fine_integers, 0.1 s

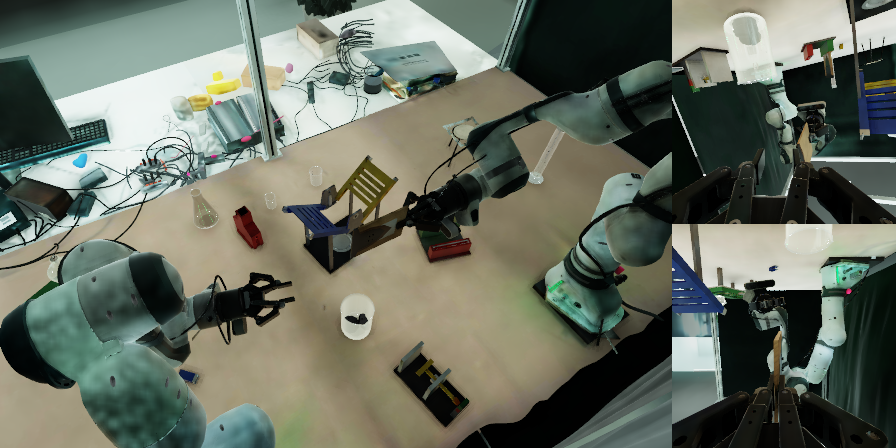R 271 -52 340, -2 100 0, -100 -2 0, 5. L 298 245 220, -30 -95 9, 94 -28 19, 36. Camera -189 381 1154, 52 -29 -80, -49 -87 0
27123,-5238,33995,-12195,12022,12259,545,29774,24461,21960,14033,8355,-13429,3610

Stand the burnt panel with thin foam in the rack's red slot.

27153,-5063,33696,-12235,12025,12270,28,28352,22284,25635,12300,7712,-13195,3583
